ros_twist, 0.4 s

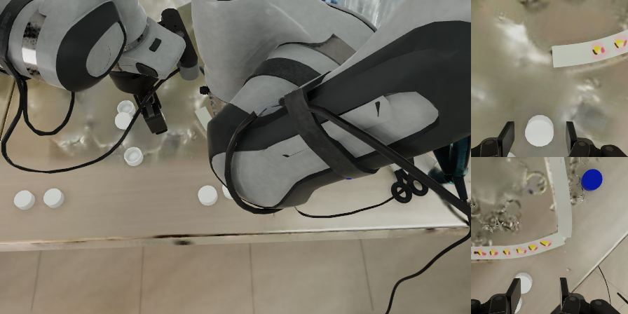R 290 26 87, 0 0 -100, -78 -63 0, 45. L 443 202 17, 0 0 -100, -95 -31 0, 58. Camera -17 8 700, 47 7 -88, -3 -99 -10

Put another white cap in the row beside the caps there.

right_twist: {linear: {x: 0.000, y: 0.000, z: 0.000}, angular: {x: 0.00, y: 0.00, z: 0.00}}
right_gripper: {position: 0.046}
left_twist: {linear: {x: 0.001, y: -0.002, z: 0.000}, angular: {x: -0.01, y: 0.00, z: 0.00}}
left_gripper: {position: 0.018}
